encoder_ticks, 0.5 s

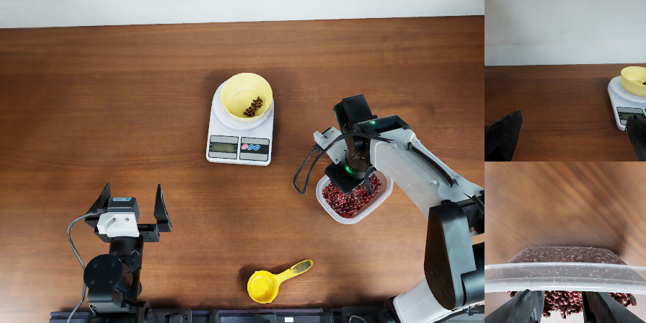R joints 13 101 63 -51 0 -24, 296 -178 58, 1 0 -100, 61 -79 0, 28. L joints -1 2 1 -6 -1 1, 244 246 185, 99 1 -13, 1 -100 0, 95. Camera 41 31 905, 34 2 -94, -1 -100 -2
2199,3196,2759,1465,2050,1778,28,2037,2066,2062,1974,2041,2062,95

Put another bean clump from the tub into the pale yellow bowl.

2201,3219,2758,1467,2049,1786,23,2037,2066,2062,1974,2041,2062,95
